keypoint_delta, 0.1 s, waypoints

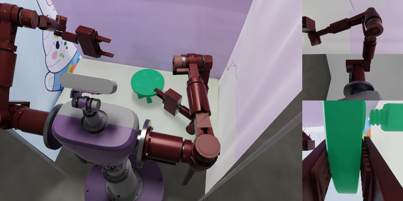R 35 1018 729, -76 1 66, 0 100 -1, 18. L -206 759 812, 94 1 -35, 0 -100 -3, 91. Camera 1152, 0 84 55, 100 0 0

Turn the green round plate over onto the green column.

R500502500500517500500480500 L503502499500496500499505495
